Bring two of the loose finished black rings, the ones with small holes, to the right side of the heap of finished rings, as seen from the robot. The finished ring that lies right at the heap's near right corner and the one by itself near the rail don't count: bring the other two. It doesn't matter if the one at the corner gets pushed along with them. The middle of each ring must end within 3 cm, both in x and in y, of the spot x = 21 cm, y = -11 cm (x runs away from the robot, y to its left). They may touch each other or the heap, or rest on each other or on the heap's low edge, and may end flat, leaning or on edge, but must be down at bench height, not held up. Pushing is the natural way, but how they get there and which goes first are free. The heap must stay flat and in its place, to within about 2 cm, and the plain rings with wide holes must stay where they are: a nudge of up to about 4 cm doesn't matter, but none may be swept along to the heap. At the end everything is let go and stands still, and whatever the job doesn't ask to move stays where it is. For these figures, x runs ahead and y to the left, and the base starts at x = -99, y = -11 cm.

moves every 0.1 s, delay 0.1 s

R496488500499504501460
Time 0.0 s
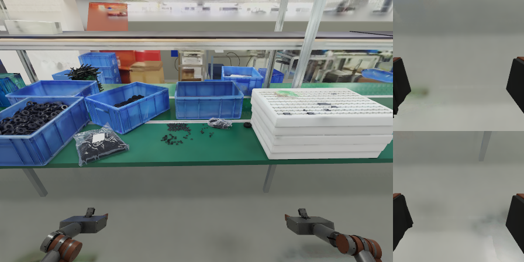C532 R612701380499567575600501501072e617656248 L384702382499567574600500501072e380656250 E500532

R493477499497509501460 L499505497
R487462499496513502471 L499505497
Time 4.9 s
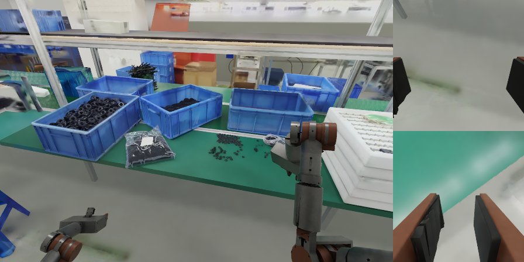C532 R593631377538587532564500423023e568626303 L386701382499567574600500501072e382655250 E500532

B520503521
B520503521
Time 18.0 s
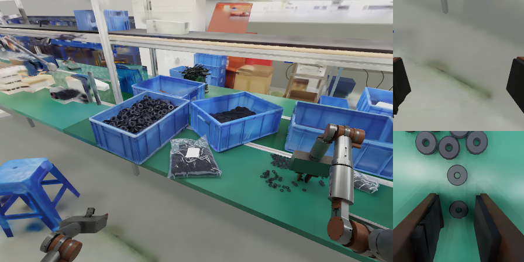C532 R618658399506598519595500468019e597621319 L385700383499567574600500501072e381654251 E500532

R500500500500500500495
hold
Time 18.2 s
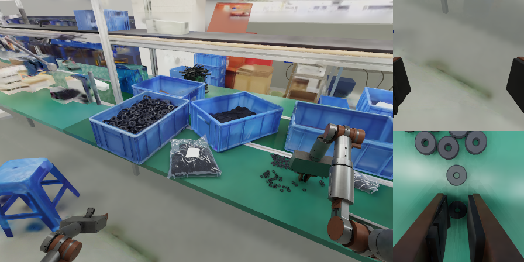C532 R618658399506598519595500468014e597621319 L385700383499567574600500501072e381654251 E500532

hold
R500494500500500500504
R500487500
R500491500
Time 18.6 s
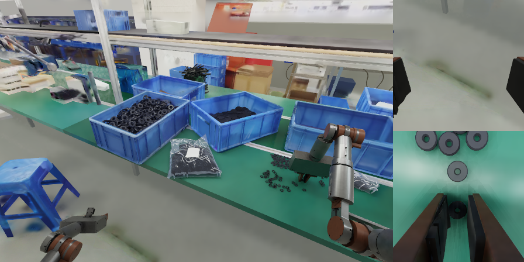C532 R618657399505598518595501468014e597621319 L385700383499567574600500501072e381654251 E500532

R500498501
hold
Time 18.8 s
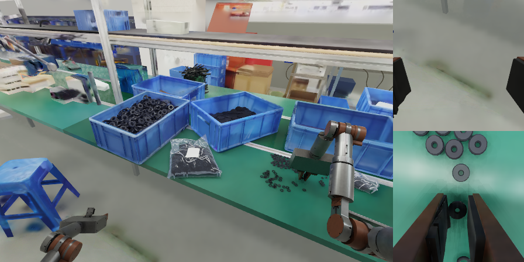C532 R617655399505598519595501468014e597620320 L385700383499567574600500501072e381654251 E500532

hold
R510496507
R519492515
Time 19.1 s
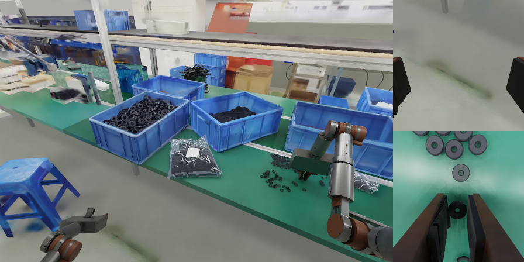C532 R618655400505598518595501468014e598619320 L385700383499567574600500501072e381654251 E500532

R529494523500502500500
R534499527
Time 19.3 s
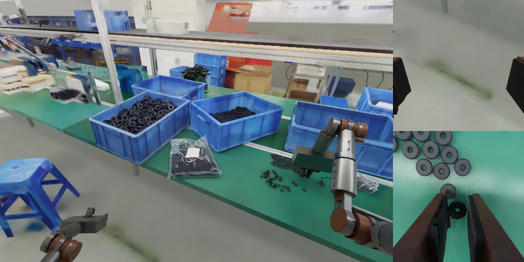C532 R623654404506598518595500468014e601616323 L385700383499567574600500501072e381654251 E500532

R526506520
R516512512
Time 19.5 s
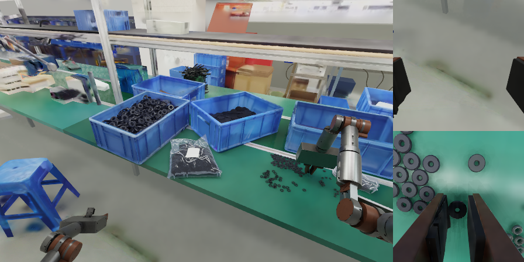C532 R630654409507598518594500467014e605612326 L385700383499567574600500501072e381654251 E500532

R507508505500501500514
R501502501500501500510
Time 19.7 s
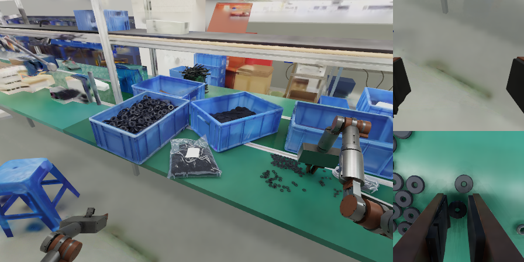C532 R632657411506598518594500467018e607610327 L385700383499567574600500501072e381654251 E500532

hold
hold
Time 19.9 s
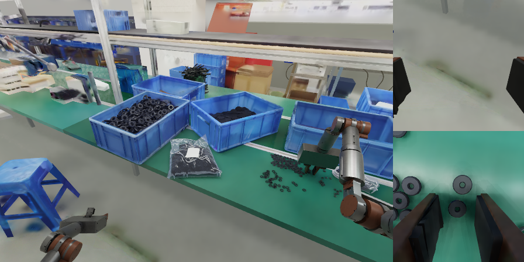C532 R633657411506598518594500467024e607610327 L385700383499567574600500501072e381654251 E500532

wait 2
R499488498
R498476496
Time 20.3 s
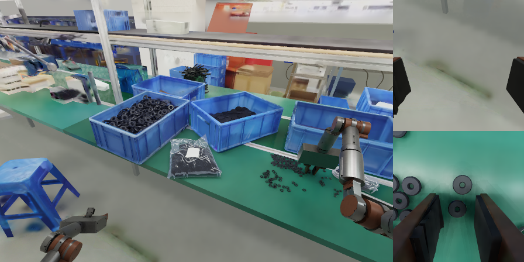C532 R632656411506598518594500466024e607610328 L385700383499567574600500501072e381654251 E500532

R495466493
R492462488
